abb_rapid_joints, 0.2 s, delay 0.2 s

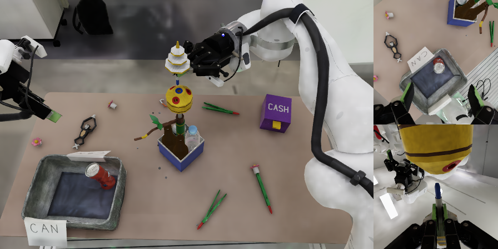R joints 18 27 -4 -78 90 63 80, 484 0 453, -64 76 9, -77 -64 1, 10. L joints -17 -29 14 -115 -15 93 39, 408 324 394, 6 -38 -92, -67 -70 24, 88. Camera 28 -5 952, 51 -2 -86, -2 -100 0
T_ROB_R: MoveAbsJ [17.5,26.7,-3.8,-77.7,89.6,63.0,79.7], vmax, fine, tool0;
T_ROB_R: g_MoveTo 9.8;
T_ROB_L: MoveAbsJ [-16.9,-29.2,13.8,-115.4,-14.6,92.6,39.4], vmax, fine, tool0;
T_ROB_L: g_MoveTo 87.8;

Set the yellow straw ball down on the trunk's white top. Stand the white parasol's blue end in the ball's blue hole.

T_ROB_R: MoveAbsJ [17.7,26.4,-4.1,-77.7,89.5,62.6,79.6], vmax, fine, tool0;
T_ROB_R: g_MoveTo 0.0;
T_ROB_L: MoveAbsJ [-14.1,-34.0,11.4,-122.8,-11.8,98.6,34.6], vmax, fine, tool0;
